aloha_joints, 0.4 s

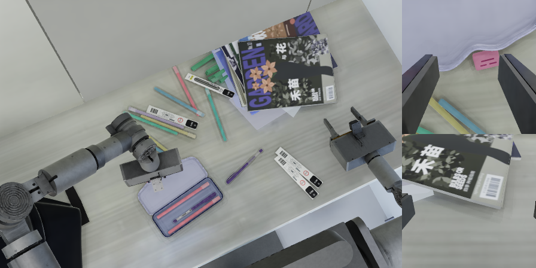R joints 60 -74 -77 -120 27 25 -7, 365 -417 77, 93 0 -38, 0 -100 1, 80. L joints -12 83 34 -87 75 -58 -65, 417 133 76, 2 -2 -100, 12 99 -1, 36. Camera 55 158 1535, 28 -12 -95, -40 -91 0
[-0.212, 1.448, 0.600, -1.521, 1.307, -1.007, -1.138, 0.45, 1.044, -1.292, -1.337, -2.092, 0.467, 0.432, -0.128, 1.00]

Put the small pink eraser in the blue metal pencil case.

[-0.204, 1.427, 0.625, -1.441, 1.254, -1.014, -1.277, 0.46, 1.044, -1.292, -1.337, -2.092, 0.467, 0.432, -0.128, 1.00]
